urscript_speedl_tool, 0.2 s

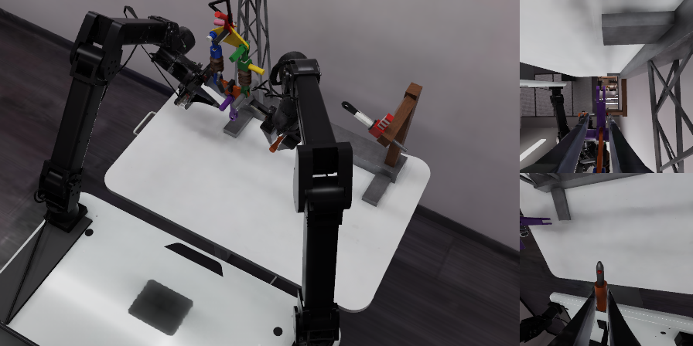R 39 1025 792, -22 97 10, 81 23 -53, 13. L -90 1097 984, 78 42 -47, 53 -3 85, 29. Camera 1233, 0 82 57, 100 0 0

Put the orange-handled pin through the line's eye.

speedl(in_tool([-0.030, -0.001, -0.224, 0.44, 0.15, -0.31]), a=5) # right
rq_move(255) # right
speedl(in_tool([0.000, 0.000, 0.000, 0.00, 0.00, 0.00]), a=5) # left
rq_move(169) # left
